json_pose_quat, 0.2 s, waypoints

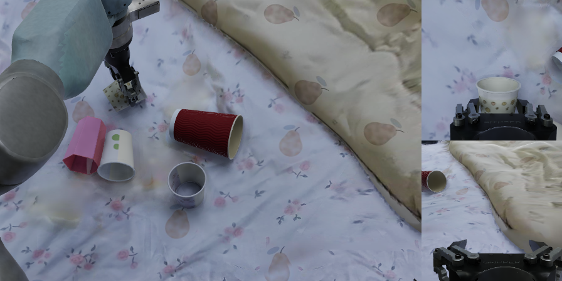R 309 -326 114, 80 22 -56, 29 -96 4, 104. L 675 223 31, -1 2 -100, -84 -54 0, 61. Camera 124 36 913, 45 1 -89, 2 -100 0
{"right": {"position": [0.309, -0.326, 0.114], "rotation": [0.054, -0.872, -0.140, -0.465], "gripper": 0.104}, "left": {"position": [0.675, 0.223, 0.031], "rotation": [0.007, -0.878, 0.478, 0.011], "gripper": 0.061}}

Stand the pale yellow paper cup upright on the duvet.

{"left": {"position": [0.677, 0.223, 0.029], "rotation": [0.008, -0.878, 0.479, 0.012], "gripper": 0.056}}
